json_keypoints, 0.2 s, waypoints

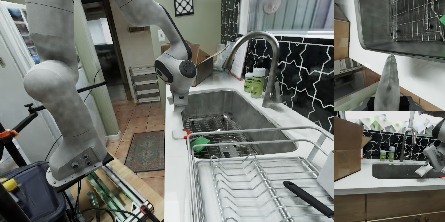R 477 -49 355, 36 66 -66, -50 -46 -74, 20. Camera -111 -625 677, 60 67 -44, 70 -71 -12
{"arm": {"points": [433.1, -128.2, 433.6, 486.5, -40.0, 369.1, 466.9, -58.3, 340.0]}}

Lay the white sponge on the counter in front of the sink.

{"arm": {"points": [433.9, -122.7, 422.3, 486.1, -35.3, 356.4, 469.0, -51.5, 330.7]}}
